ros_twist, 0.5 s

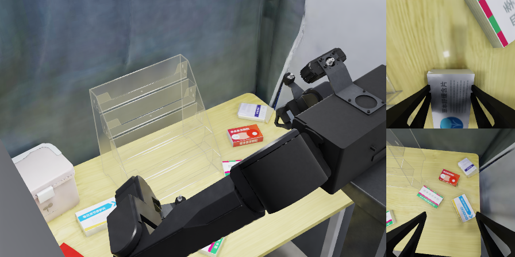R 369 -264 207, 57 0 -82, 0 -100 0, 99. L 383 222 18, -4 -16 -99, -98 22 0, 68. Camera -417 740 1270, 58 -47 -67, -63 -78 0

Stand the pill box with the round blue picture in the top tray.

right_twist: {linear: {x: 0.000, y: 0.000, z: 0.000}, angular: {x: 0.00, y: 0.00, z: 0.00}}
right_gripper: {position: 0.099}
left_twist: {linear: {x: 0.001, y: 0.004, z: 0.110}, angular: {x: -0.19, y: -0.13, z: 0.17}}
left_gripper: {position: 0.064}
